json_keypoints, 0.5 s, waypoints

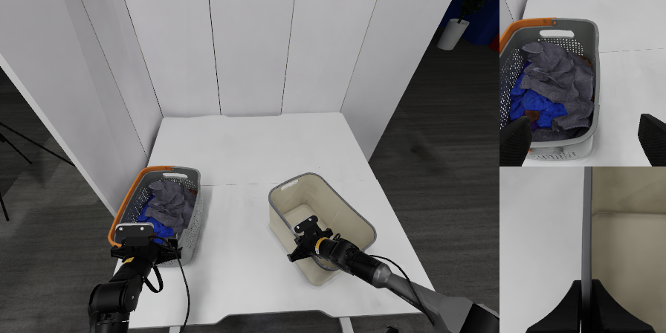R 299 -113 196, 56 28 -78, 49 -87 3, 6. L 249 302 354, 83 -3 -56, -6 -100 -3, 82. Camera -73 72 968, 68 -3 -73, -5 -100 0
{"right": {"points": [230.8, -147.1, 289.5, 292.3, -101.8, 196.0, 304.8, -124.3, 196.9]}, "left": {"points": [150.0, 305.8, 421.6, 246.3, 250.9, 353.0, 252.2, 352.6, 355.6]}}

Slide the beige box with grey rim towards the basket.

{"right": {"points": [251.7, -119.6, 286.4, 306.4, -68.2, 192.2, 318.3, -84.3, 192.5]}, "left": {"points": [246.7, 277.9, 426.3, 334.5, 211.4, 359.6, 352.1, 302.7, 356.7]}}
